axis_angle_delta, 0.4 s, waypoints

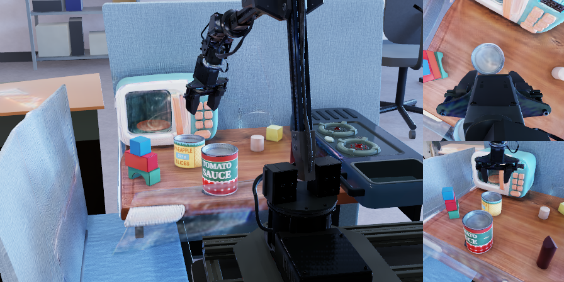R 381 91 134, 30 19 -94, 50 -87 -1, 44. Camera -661 218 442, 93 -13 -35, -14 -99 -1

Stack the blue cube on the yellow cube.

position: -6.0 12.7 -1.4; rotation: 0.01 -0.03 1.00 12.6; gripper: 4.5
